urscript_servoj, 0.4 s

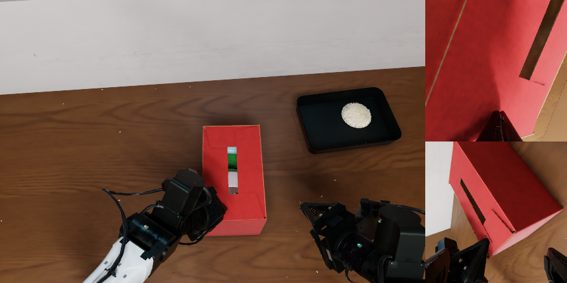R joints -7 43 47 -49 -30 64, 232 -195 233, 68 40 -61, -53 -32 -79, 70. L joints -38 85 58 -22 17 -71, 293 -30 160, 34 -61 -72, 33 -64 70, 0. Camera 69 3 896, 47 -3 -88, -8 -100 -1
servoj([-0.1174, 0.7550, 0.8207, -0.8557, -0.5198, 1.1141]) # right
rq_move(60) # right
servoj([-0.6702, 1.4908, 1.0128, -0.3771, 0.2987, -1.2457]) # left
rq_move(255) # left

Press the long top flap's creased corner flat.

servoj([-0.1202, 0.7550, 0.8207, -0.8557, -0.5201, 1.1134]) # right
servoj([-0.5914, 1.3343, 1.1238, -0.7337, 0.3391, -1.1728]) # left
rq_move(92) # left
